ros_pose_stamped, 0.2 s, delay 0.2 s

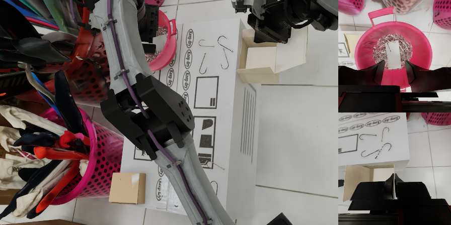R 366 -106 -27, 59 62 -51, 67 -73 -12, 2. L 525 76 52, 33 33 -88, 72 -69 1, 63. Camera 0 5 697, 46 20 -86, -55 -70 -46
right_pose: {position: {x: 0.3656, y: -0.1056, z: -0.0274}, orientation: {x: -0.820, y: -0.289, z: -0.439, w: 0.226}}
right_gripper: {position: 0.0018}
left_pose: {position: {x: 0.5248, y: 0.0764, z: 0.0516}, orientation: {x: -0.891, y: -0.384, z: -0.226, w: 0.090}}
left_gripper: {position: 0.0627}

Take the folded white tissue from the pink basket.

right_pose: {position: {x: 0.3656, y: -0.1056, z: -0.0273}, orientation: {x: -0.820, y: -0.289, z: -0.439, w: 0.226}}
right_gripper: {position: 0.0003}
left_pose: {position: {x: 0.5258, y: 0.0809, z: 0.0466}, orientation: {x: -0.890, y: -0.384, z: -0.227, w: 0.093}}
left_gripper: {position: 0.0618}
